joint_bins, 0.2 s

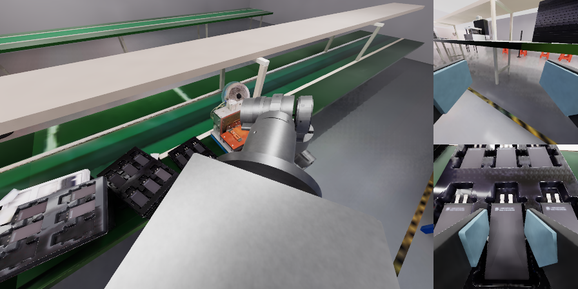R joints 74 -62 40 95 -46 -62 -78, 270 -465 32, 65 -28 -71, -41 -91 -1, 41. L joints -80 -93 129 -14 -38 -88 11, 330 399 -23, 100 0 -2, 0 -100 1, 82. Torso joints 28. Base. Head -67 50. Camera 38 -57 784, 24 -60 -76, -92 -39 1

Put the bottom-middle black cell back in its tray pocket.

128 128 128 126 127 129 129 165 128 128 128 128 128 128 128 255 128 128 128 128 128 128
